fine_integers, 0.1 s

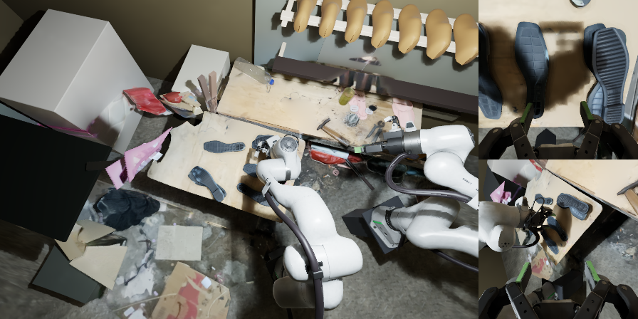R 401 -155 392, 36 60 -71, -1 -76 -65, 86. L 546 133 116, 3 3 -100, 74 -67 1, 74. Camera 380 416 1349, 20 -10 -98, -43 -90 0
40083,-15472,39218,-24065,1823,-4482,8560,54571,13294,11628,-28625,-12689,-642,7404

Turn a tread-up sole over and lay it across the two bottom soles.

40084,-15470,39216,-24065,1827,-4478,8560,57825,8114,14927,-28175,-13804,-60,7408
